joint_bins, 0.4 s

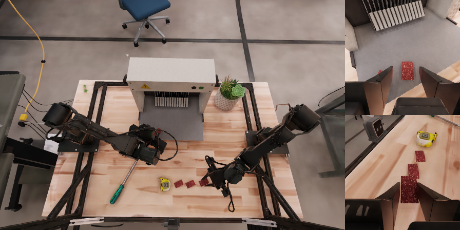R joints 40 94 27 25 13 11, -205 -154 53, -30 70 -65, 92 39 0, 25. L joints -18 101 63 -39 -49 -74, 15 94 118, 67 -37 -64, -49 -87 0, 42. Camera -257 7 932, 41 0 -91, 1 -100 1

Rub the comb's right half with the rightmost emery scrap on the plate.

130 130 127 132 127 127 0 129 131 131 129 128 129 136
